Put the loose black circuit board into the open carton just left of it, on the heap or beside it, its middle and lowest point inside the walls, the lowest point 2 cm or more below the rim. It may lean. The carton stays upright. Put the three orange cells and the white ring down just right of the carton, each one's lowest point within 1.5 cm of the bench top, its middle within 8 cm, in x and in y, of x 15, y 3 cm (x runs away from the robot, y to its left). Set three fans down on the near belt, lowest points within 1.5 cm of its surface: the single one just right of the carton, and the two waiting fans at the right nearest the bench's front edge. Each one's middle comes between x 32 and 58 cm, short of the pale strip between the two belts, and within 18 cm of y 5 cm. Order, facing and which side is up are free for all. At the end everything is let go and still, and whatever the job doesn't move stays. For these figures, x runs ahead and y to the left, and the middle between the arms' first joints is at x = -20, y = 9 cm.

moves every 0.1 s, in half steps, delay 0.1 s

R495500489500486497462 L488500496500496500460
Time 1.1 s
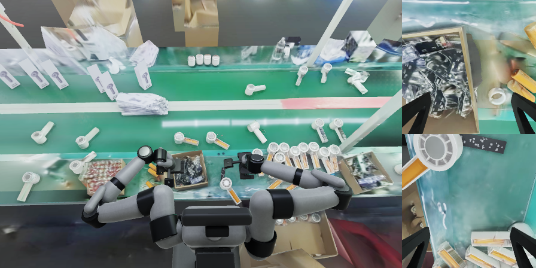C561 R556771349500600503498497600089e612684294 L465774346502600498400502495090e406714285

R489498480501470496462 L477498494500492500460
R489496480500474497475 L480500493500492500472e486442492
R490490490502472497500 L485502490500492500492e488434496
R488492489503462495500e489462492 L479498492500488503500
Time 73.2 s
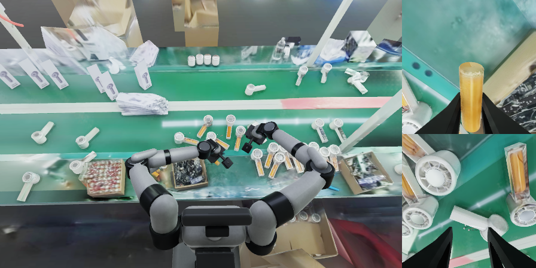C561 R577770393516597520419501559039e600680310 L520779367500600500430500428021e441705327

L512532504
L517528507
L518530503
L517534500
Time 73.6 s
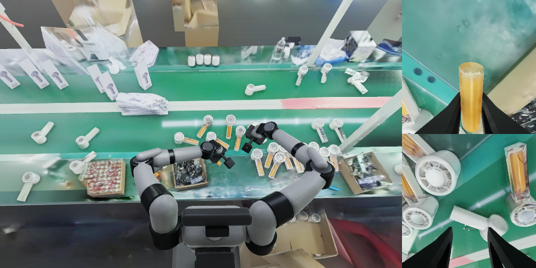C561 R577770393516597520419501559039e600680310 L522784368500600500431500428021e445707328

L516534502
L516532502
L510532500
L505536496
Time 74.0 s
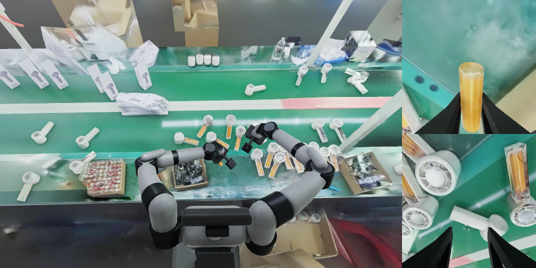C561 R577770393516597520419501559039e600680310 L525788369500600500431500427021e448710329

L501538496
L501538496
L505536496
L505538496
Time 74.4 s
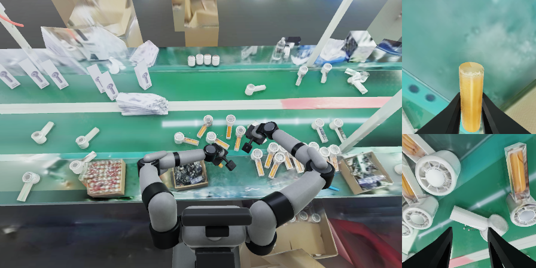C561 R577770393516597520419501559039e600680310 L524795369500600500431500427021e450713329

L503538495500500500490
L503538495
L503524495500500500516
L502512494500500500516
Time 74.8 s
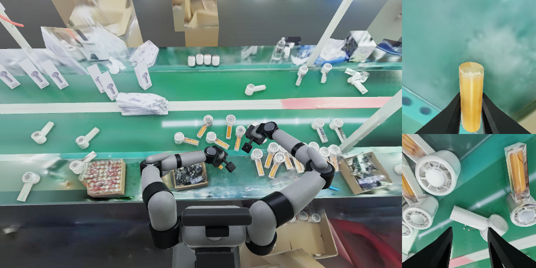C561 R577770393516597520419501559039e600680310 L525800369500600499432499427022e451716328

L502506497500500500515
L501506498
L502506497
L500506497
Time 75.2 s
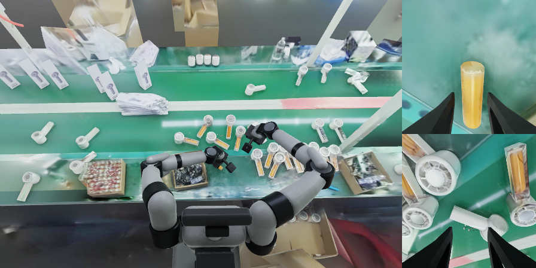C561 R577770393516597520419501559039e600680310 L525800369500600499432499427036e452716328

L500506497
L500494497
L500482497
L500474497
L498470499
L492474501
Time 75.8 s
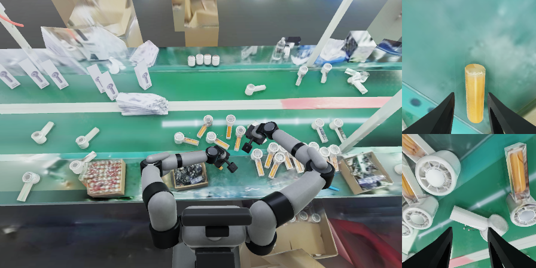C561 R577770393516597520419501559039e600680310 L527796368501600500430500428036e451714329

L493472503
L495482504
L496482502
L496478499
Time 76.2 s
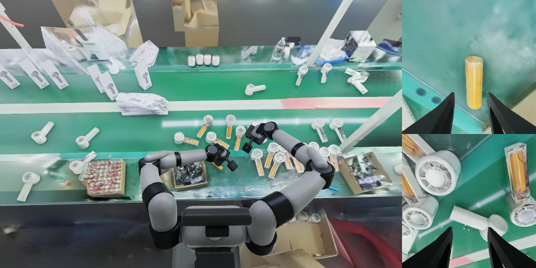C561 R577770393516597520419501559039e600680310 L527791368500600500430500428036e450711329

L496468502
L495468504
L493470503
L494472501
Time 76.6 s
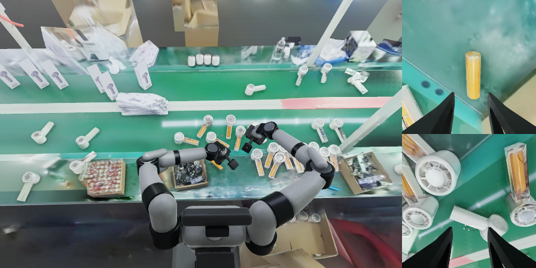C561 R577770393516597520419501559039e600680310 L527785368500600500430500428036e449709329

L496482502
L496480502500498500533
L493478500499498502533
L495468504500498500520
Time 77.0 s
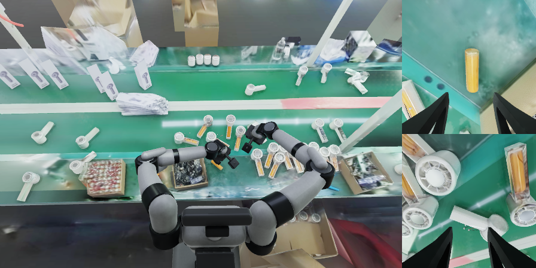C561 R577770393516597520419501559039e600680310 L527781368500600500430500429066e448706329

L497468505
L496470502
L494472501
L494482501
